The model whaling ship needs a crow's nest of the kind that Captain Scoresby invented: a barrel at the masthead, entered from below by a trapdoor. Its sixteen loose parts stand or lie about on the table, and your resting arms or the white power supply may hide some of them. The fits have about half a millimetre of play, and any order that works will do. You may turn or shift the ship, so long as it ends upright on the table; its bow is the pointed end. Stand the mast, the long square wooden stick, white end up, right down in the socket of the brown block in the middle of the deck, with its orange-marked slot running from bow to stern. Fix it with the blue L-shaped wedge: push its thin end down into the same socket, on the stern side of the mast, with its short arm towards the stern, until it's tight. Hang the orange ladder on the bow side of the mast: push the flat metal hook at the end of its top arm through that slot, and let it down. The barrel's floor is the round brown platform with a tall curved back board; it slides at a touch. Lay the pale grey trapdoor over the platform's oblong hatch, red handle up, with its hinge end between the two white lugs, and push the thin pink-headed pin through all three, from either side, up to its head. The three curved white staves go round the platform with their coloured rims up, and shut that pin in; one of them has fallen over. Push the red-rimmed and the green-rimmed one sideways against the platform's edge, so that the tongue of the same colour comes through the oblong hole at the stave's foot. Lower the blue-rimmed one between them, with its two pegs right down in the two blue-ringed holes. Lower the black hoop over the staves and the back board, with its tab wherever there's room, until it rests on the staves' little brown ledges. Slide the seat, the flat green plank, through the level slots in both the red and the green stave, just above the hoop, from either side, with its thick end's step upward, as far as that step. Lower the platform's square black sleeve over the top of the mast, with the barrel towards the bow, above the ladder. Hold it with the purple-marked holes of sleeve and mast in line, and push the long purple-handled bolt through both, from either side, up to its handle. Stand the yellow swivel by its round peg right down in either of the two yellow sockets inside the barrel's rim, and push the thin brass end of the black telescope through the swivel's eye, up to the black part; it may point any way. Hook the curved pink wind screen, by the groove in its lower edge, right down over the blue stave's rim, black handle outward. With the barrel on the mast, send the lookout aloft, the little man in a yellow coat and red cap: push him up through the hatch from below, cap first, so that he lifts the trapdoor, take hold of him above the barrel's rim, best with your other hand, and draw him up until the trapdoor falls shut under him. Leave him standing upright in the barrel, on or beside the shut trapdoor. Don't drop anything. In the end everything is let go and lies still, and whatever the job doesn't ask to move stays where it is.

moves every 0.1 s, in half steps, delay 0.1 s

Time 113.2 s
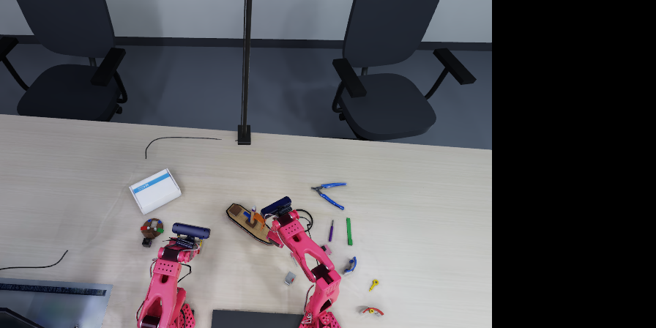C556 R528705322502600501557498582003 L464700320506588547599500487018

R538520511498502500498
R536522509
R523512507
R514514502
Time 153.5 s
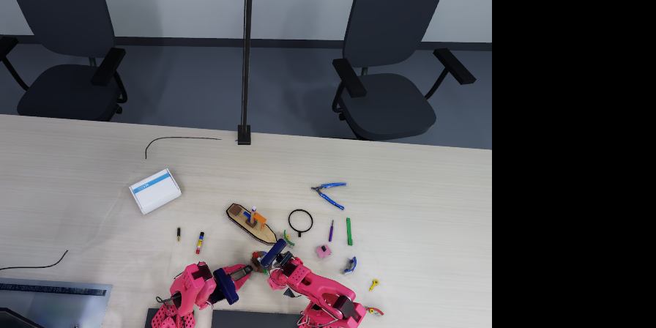C556 R527718300492599508416498447005 L505717308577543547552500415019

R497504509
R497498507
R497498505
R499498504
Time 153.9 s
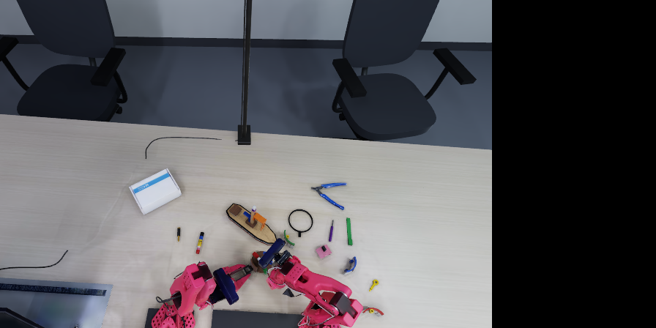C556 R527719300493600507416498446005 L505717308577543547552500415019

R499498504
R499498504
R499498504
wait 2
R499500504
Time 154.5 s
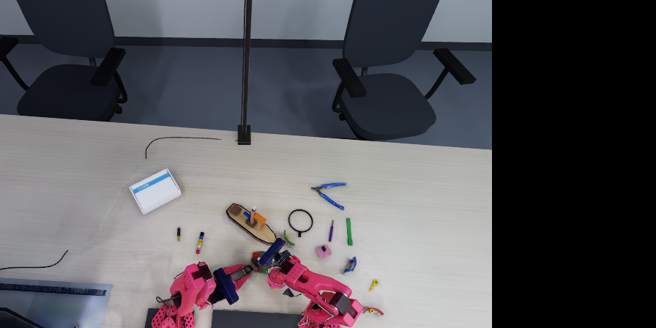C556 R526719301493599508416498446005 L505717308577543547552500415019

R497502507
R495504509500502500496
R493504509
R495502509
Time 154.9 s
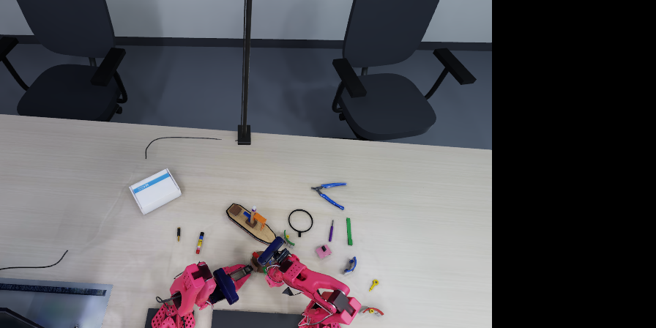C556 R525719302493599508416498446005 L505717308577543547552500415019

R497500509
R495500509498502498496
R495498509497502496496
R497496507493502491496
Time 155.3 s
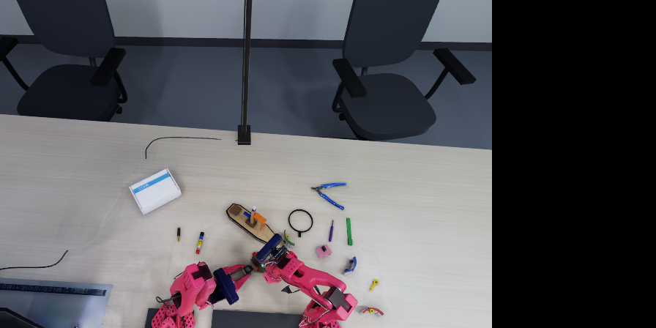C556 R524719305493599509415498447005 L505717308577543547552500415019

R498494502488500488496
R499494504488500488496
R499494504488500488496
R495494507493500491496
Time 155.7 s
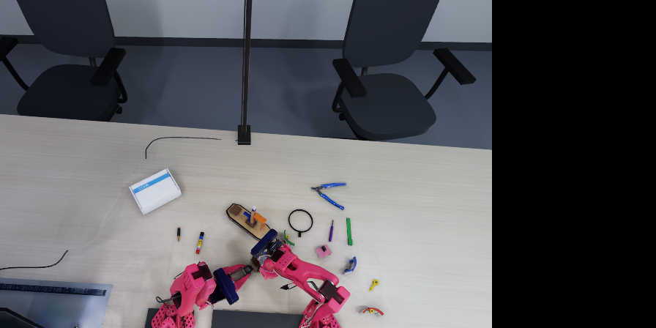C556 R523718306502600500415501447005 L505717308577543547552500415019

R495496509495500495496
R494498511
R492498513502500502496
R494498511
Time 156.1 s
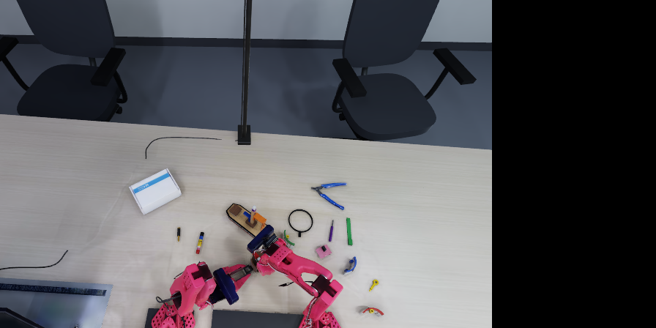C556 R522718307504600499415502447005 L505717308577543547552500415019

R492500511503500504496
R492500513505500503496
R494498513
R494498513
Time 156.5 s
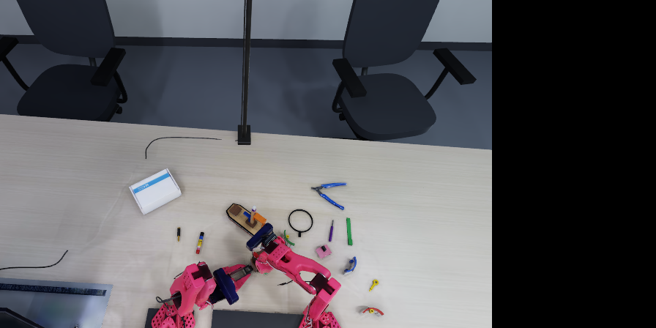C556 R521718309503600499415502447005 L505717308577543548553500415019

R494500513
R494498511
R492498511
R495498509
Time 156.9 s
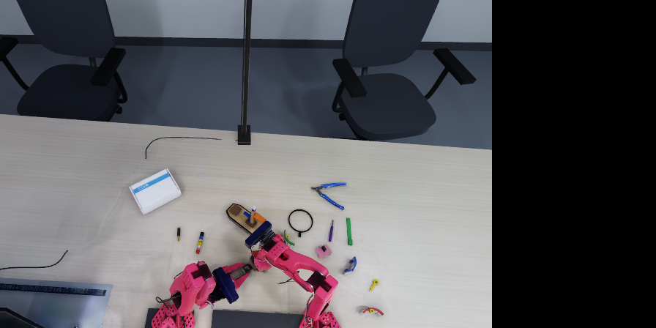C556 R520718311503600499415502447005 L505717309576543549554500416019

R497498507
R497498507
R497498505
R499498504
R499498504
R499498504
R499498504
R498498502
hold
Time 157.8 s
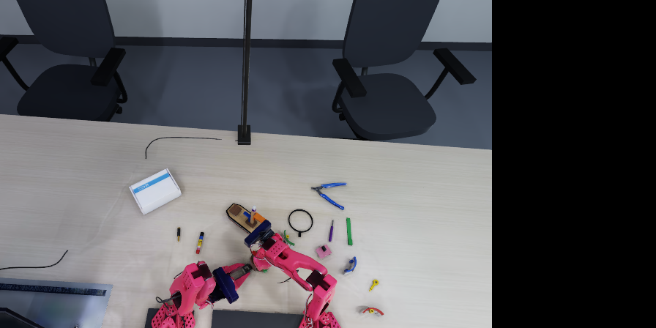C556 R520718311503600499416502447005 L505717309576543549554500416019

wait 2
R502500498
R503500495
R503502495
R503504495
R505504493
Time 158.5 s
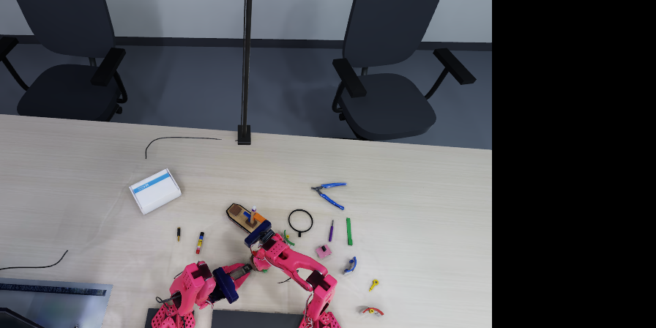C556 R520718311503600499416502447005 L505717309576543549554500416019

R503504495
R503504495
R503502493
R503502495
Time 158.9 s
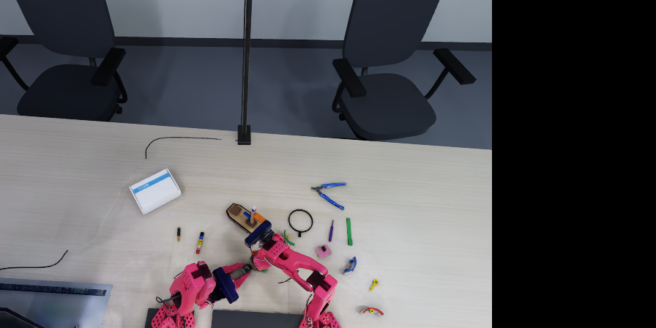C556 R520718311502600500415502447005 L505717309576543549554500416019

hold
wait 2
R502500498498500498514
R502500498498500498509
R502500498500500498506
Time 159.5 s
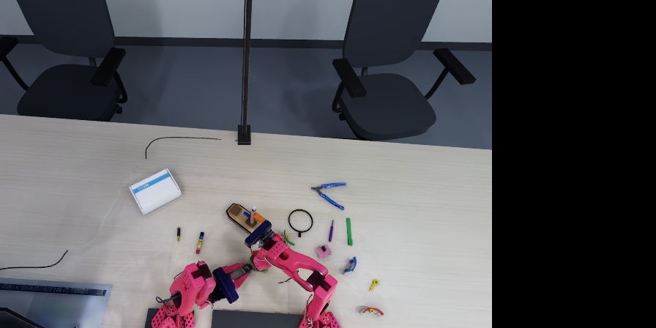C556 R520718311502600500415502447013 L505717309576543549554500416019

R500500498
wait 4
R500500498
R499500496
R497494492
R497488490
R501474496
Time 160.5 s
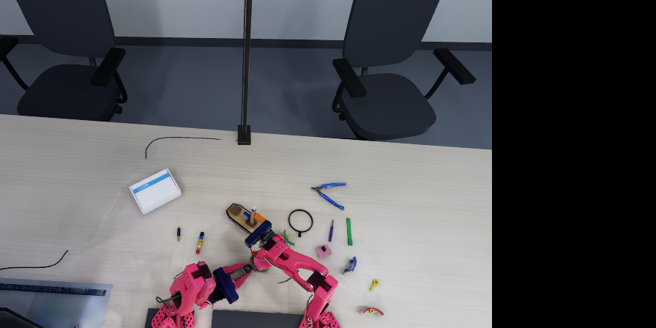C556 R520717310502600500415502448013 L505717308576543548553500415019

R504464501500500502500
R529464506505512505500
R555468506507520507500
R578478509511530508500
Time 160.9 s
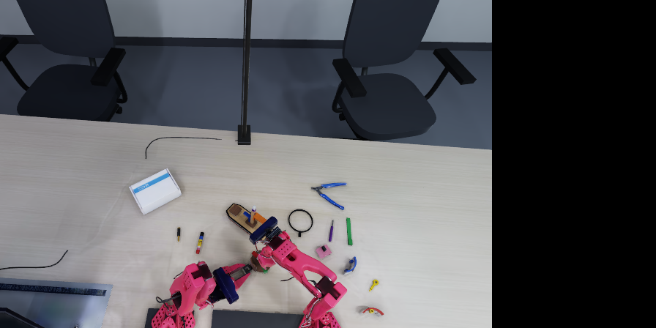C556 R528709312498600505409500458013 L505717308576543548553500415019

R585482512518536511500
R595492514524544509500
R600498519529550506500
R610502516530554500500
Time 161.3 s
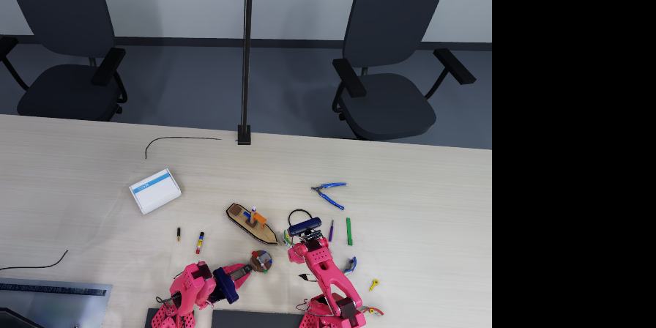C556 R546707315496598521401499487013 L505717308576543548553500415019

R619502515533558493500
R621502498532558487500
R621500482530556481500
R599500473521548481500
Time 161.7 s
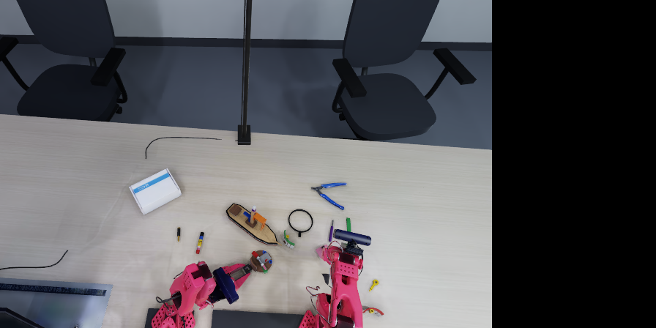C556 R572706315518589542405505531013 L505717308576543548553500415019

R580498466516540483500
R552498472510528486500
R534500481505516491500
R517500491503506493500
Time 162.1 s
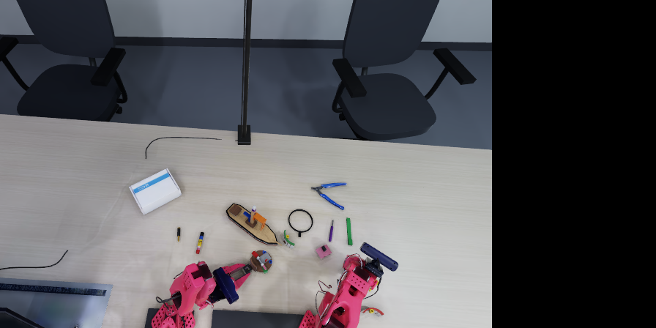C556 R585706310536583543415510552013 L505717308576543548553500415019

R504500497
hold
hold
hold
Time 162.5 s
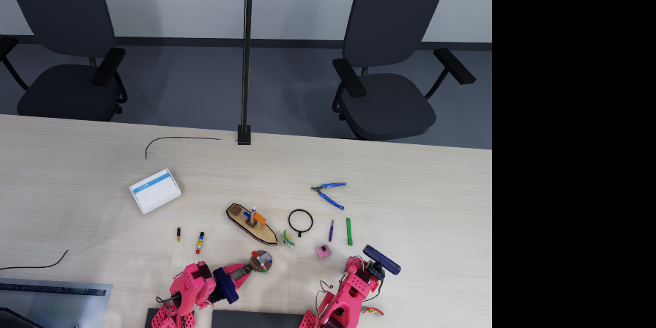C556 R585706310537582543415510552013 L505717308576543548553500415019

R498502500491498507505
R494504501484500517505
R492504501472498526500
R492504501462498532500
R495500505462498532500
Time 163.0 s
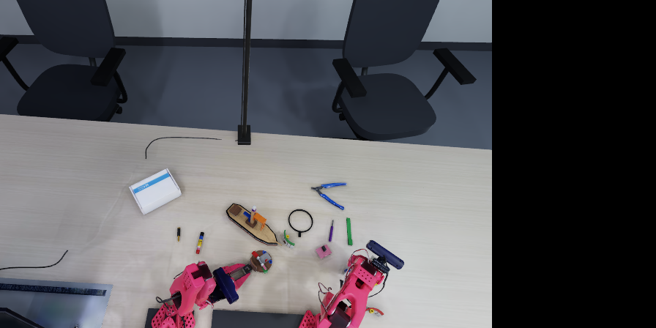C556 R585707309522594526414507551018 L505717308576543548553500415019

R493500505464498530500
R495502505471500524500
R495502505475500520500
R494508503484500513500
